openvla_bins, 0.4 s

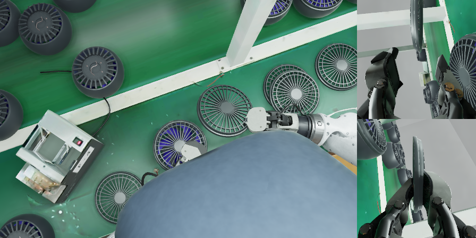R 161 7 904, -98 -10 -16, 19 -35 -92, 12. L 40 71 869, 52 -80 31, -10 30 95, 48. Camera 1024, 0 -17 -99

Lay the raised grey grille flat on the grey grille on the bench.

127 129 128 128 125 122 0 135 124 128 128 128 128 105
